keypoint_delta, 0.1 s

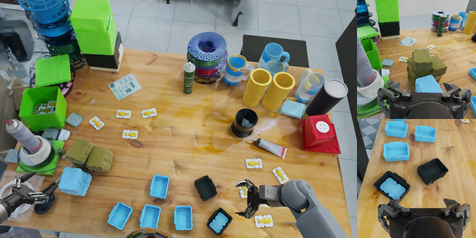R 255 1155 258, -52 84 13, 11 -8 99, 103. L -469 1010 299, 38 59 71, 89 -2 -46, 103. Camera 1233, 2 88 48, 100 -2 0

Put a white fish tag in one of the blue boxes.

R501505500525509485501510486
